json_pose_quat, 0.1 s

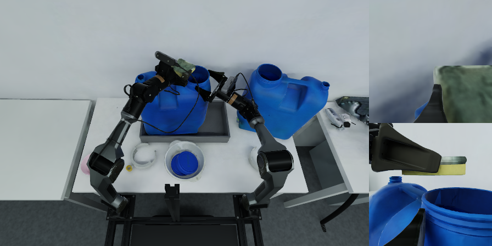R 445 -75 383, 52 84 18, 85 -53 1, 100. L 454 21 439, 78 -57 -24, -59 -81 0, 72. Camera -129 21 996, 51 -2 -86, 0 -100 2
{"right": {"position": [0.445, -0.075, 0.383], "rotation": [0.369, -0.557, -0.316, -0.673], "gripper": 0.100}, "left": {"position": [0.454, 0.021, 0.439], "rotation": [0.191, 0.750, -0.244, 0.584], "gripper": 0.072}}

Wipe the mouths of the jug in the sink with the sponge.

{"right": {"rotation": [0.369, -0.557, -0.315, -0.674], "gripper": 0.080}, "left": {"position": [0.453, 0.021, 0.442], "rotation": [0.193, 0.747, -0.242, 0.588], "gripper": 0.061}}
